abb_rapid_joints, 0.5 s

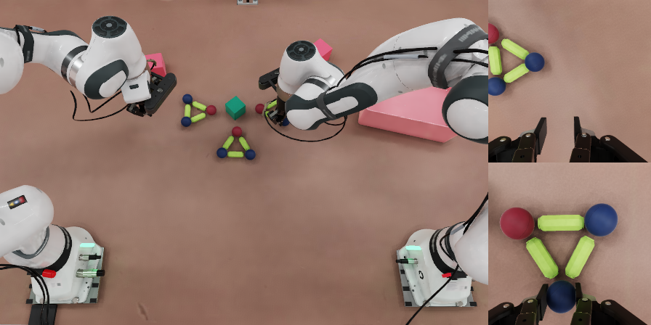R joints 28 32 14 -116 -13 148 21, 437 -119 24, 1 0 -100, 51 -86 0, 35. L joints 34 7 -62 -142 13 144 81, 421 302 125, 1 1 -100, -87 49 -1, 35. Camera -107 9 1032, 36 1 -93, 1 -100 0
T_ROB_R: MoveAbsJ [28.3,32.4,14.3,-116.3,-13.0,147.6,21.3], vmax, fine, tool0;
T_ROB_R: g_MoveTo 35.0;
T_ROB_L: MoveAbsJ [33.7,7.0,-62.3,-141.8,13.0,144.3,81.2], vmax, fine, tool0;
T_ROB_L: g_MoveTo 34.8;

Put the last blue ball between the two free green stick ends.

T_ROB_R: MoveAbsJ [28.1,32.4,14.4,-116.1,-12.8,146.9,20.4], vmax, fine, tool0;
T_ROB_R: g_MoveTo 0.3;
T_ROB_L: MoveAbsJ [33.6,8.1,-62.1,-141.3,13.3,144.2,81.1], vmax, fine, tool0;
T_ROB_L: g_MoveTo 34.6;
